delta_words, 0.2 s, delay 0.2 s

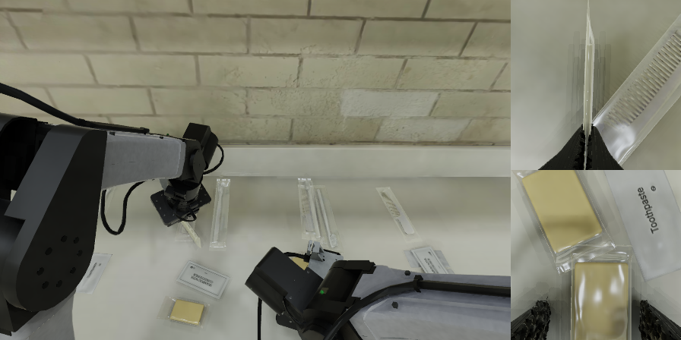R 115 533 212, 14 88 46, 96 0 -28, 60. L -153 518 403, -25 92 30, 79 2 61, 3. Camera 548, 2 69 73, 100 -3 0

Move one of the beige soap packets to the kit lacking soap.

R right 1 down 2 near 1 tipaway 0 close 38 L right 0 tipaway 0 close 3
